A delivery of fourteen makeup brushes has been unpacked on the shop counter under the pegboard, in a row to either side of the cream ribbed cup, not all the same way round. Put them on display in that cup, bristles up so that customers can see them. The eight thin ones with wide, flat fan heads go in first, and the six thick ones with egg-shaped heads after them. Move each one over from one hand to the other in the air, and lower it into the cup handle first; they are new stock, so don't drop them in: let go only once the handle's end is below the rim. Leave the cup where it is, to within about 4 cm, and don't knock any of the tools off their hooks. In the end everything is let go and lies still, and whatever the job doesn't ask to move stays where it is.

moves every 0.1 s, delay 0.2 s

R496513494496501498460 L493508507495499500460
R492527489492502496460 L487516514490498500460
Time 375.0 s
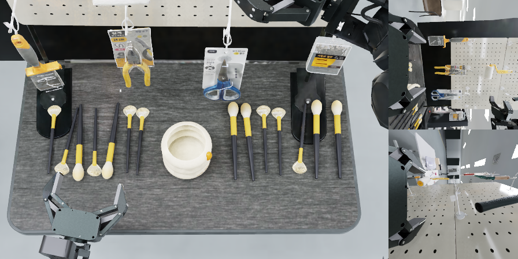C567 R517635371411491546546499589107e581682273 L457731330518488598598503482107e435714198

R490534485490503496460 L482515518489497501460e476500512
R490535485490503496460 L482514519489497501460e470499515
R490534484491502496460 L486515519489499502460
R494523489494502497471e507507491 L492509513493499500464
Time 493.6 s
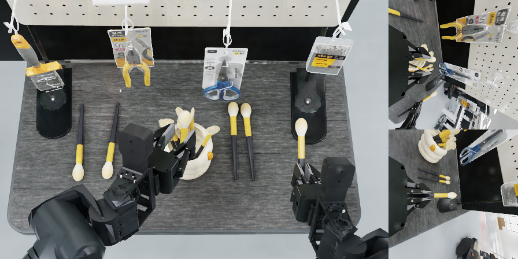C567 R555755336487554583599515506013e604701220 L498729346545541579589479460037e413707243

R472481492510496506490 L500489499498503500500
R471481495510496506490 L499488500499503500500
R469480496510495506490 L500489498498503500500
R470480497510495506490 L499489499498503500500
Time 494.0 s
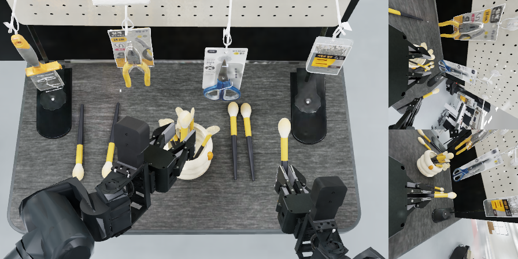C567 R546748334479541589597520513013e602702216 L498726345549543576587477457037e411706244

R470480498510496506490e485511494 L500489500498503499500
R469479498511496507490e482512494 L499490500498502500500
R472481499510496507490 L499491500499502500500
R468479498511496507490 L501482495496506499500
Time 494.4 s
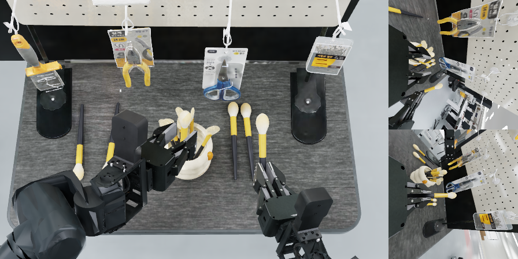C567 R533739333471525592594525523013e597706214 L499723343552546572585475454037e410704247

R461473498514495508490 L503474491492510499500
R456469498515494509490 L502465493493511498500
R458469499515494508490 L502465494493510498500
R461471499514494508490 L501469494493509499500
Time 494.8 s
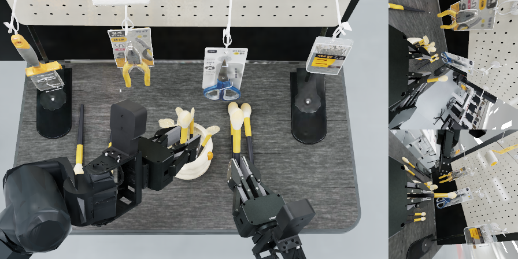C567 R519729333463504593589529535013e589710214 L501715338562552559578467446037e408700252

R465475499513495507490 L501471496494508499500
R480486500507498504490 L500483500497505499500
R492495501 L499493504
R499498502 L498499502
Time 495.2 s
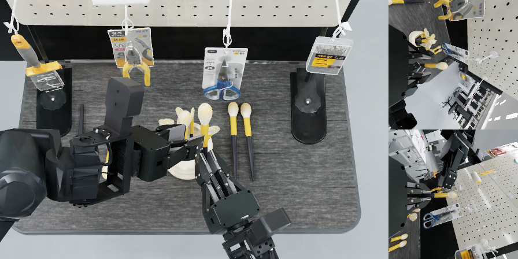C567 R506720332457485589584530545013e581714217 L502705335570555546570460441037e408695259

R500499501 L498499502
R500499501 L499499502e503502500
Le503503500
hold
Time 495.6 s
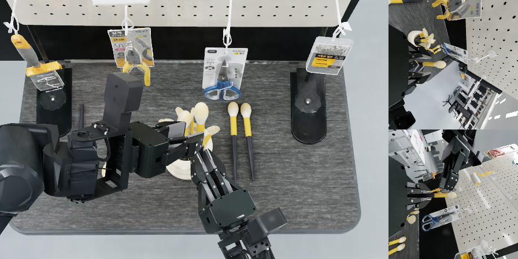C567 R506720332457486589584530545013e580714217 L502705336570555546570461440037e408695260

hold
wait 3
L505506503
L509511505
L511512504
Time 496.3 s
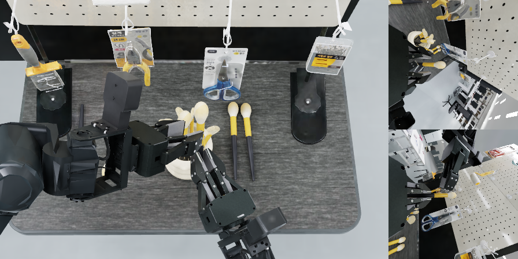C567 R506719332457485589584530545013e580714217 L502706337569555547571461441037e409696260

L510510503
L508507503
L507505502
L506504503
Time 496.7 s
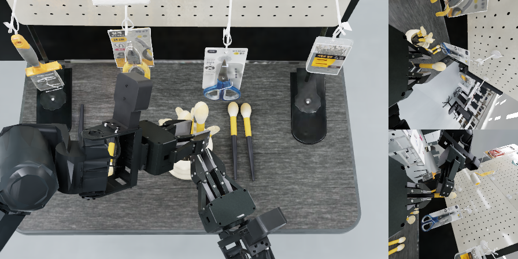C567 R506719332457485589584530545013e580714217 L505710338569555546571461441037e412697261

L506504502
L506504503
L505502502
L503501501500500500463
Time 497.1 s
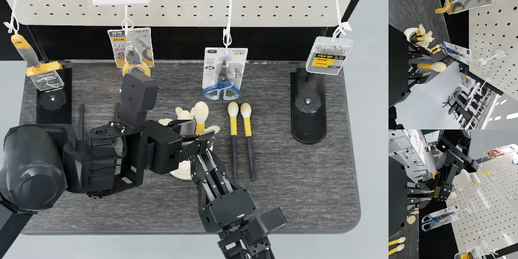C567 R506719332457485589584530545013e580714217 L507713339569555546571461441037e413697261

L502500500501500500463
L502500500501500500475
L501500501500500500488
L500500501500500500488
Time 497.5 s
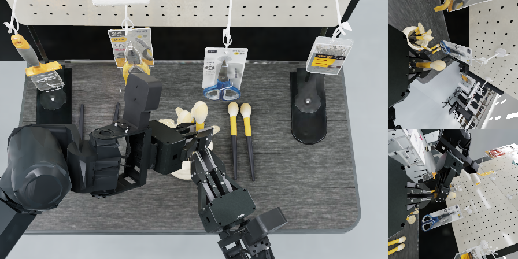C567 R506719332457485589584530545013e580714217 L508713339569555546570461441013e414697261

L500500501500500500488
R500499498500500500514
R501500496500500500512
R511502487500499500510 L498499503503498501490
R521507480 L498498504506498501490
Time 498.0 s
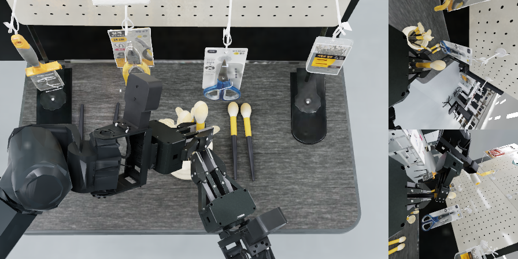C567 R506718332457485589584530545022e581714216 L508713340569555546571461441013e413698261

R528518487493502496500 L497499504508497502490
R529526497488503492500 L495500506509496502490
R521517501492502494500 L497500502506498501490
R517517508491503494500 L496501502507497502490
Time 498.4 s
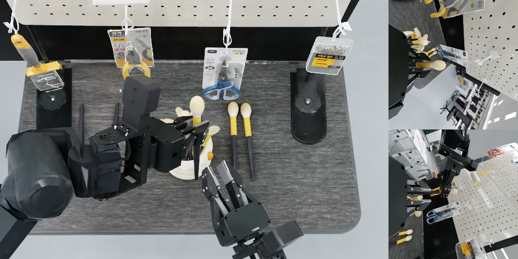C567 R515724327458494590586529542023e587711212 L506712344565551557575470441013e412698259

R516525515486504491500 L495499507511495502490
R520525519485504489500 L495500506512495502490
R521523520485504490500 L495501505511496503490
R520524520485504490500 L495501506511496503490
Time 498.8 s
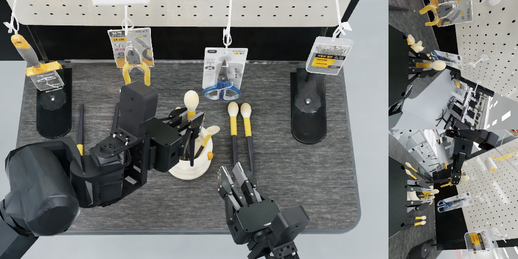C567 R522734331462515591591526533023e593709215 L503711347559543568580481443013e411700256

R520523521485503490500 L495500507512495502490
R519523522486503490500 L495510507510495503490
R520524523486504489500 L495519507508496504490
R512515515491503493500 L497516504504498502490
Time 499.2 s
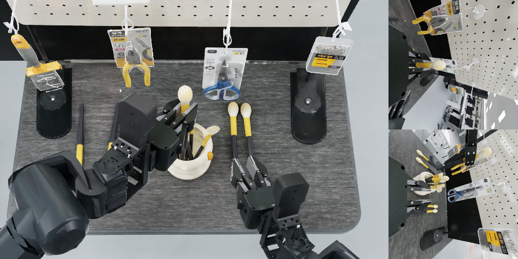C567 R529745338470540587595520524023e595707222 L500711351552533579585494447013e410701252

R508514516493503495500 L501522501499499501490
R509526518489503493500 L502529502496499502490
R508523518490503493500 L502529500496500502490
R505520519491502494500 L502526501496501501490
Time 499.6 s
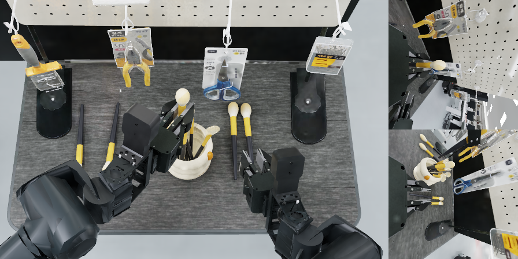C567 R533754345478556580598513517023e592707231 L499720354548533581586498449013e411703250

R503527519490502494500 L502528501495500501490
R503527520491503494500 L502528501495500501490
R502516513494502496500 L502516501
R501513510495501496500 L501512501498500501490
